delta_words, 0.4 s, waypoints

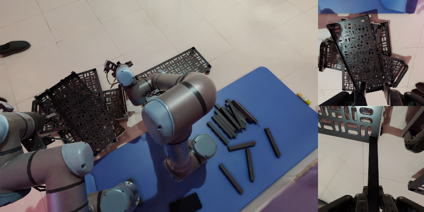R -229 815 608, -27 67 69, -82 22 -53, 22. L -423 581 190, -25 89 38, -86 -3 -50, 36. Camera 1003, 0 92 40, 100 0 0

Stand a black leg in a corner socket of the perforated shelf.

R right 14 up 4 near 4 tipaway 2 tipleft 7 close 21 L open 1
